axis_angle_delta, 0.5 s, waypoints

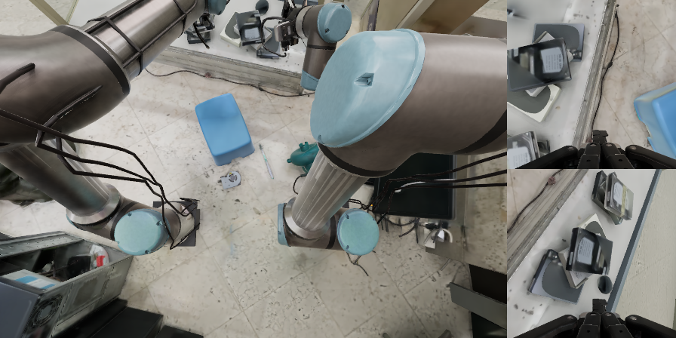R 696 -113 222, 68 29 -67, 62 26 74, 0. L 682 144 226, 7 -18 -98, -100 -1 -7, 1. Camera 78 -10 838, 16 0 -99, 0 -100 0

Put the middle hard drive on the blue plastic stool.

right position: 12.1 3.7 -9.7; rotation: 0.76 -0.05 -0.65 8.6; gripper: 0.0
left position: 11.6 -7.1 -10.1; rotation: -0.35 0.32 0.88 11.5; gripper: 0.0
